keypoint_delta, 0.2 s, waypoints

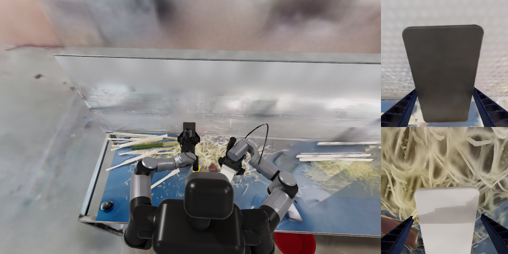R 235 1233 493, -3 100 6, 87 5 -50, 103. L -18 1178 743, 3 29 96, 100 0 -4, 83. Camera 1261, -1 83 56, 100 1 0

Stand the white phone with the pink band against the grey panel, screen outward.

R500502499503500497495499503 L500499500466502500535502498
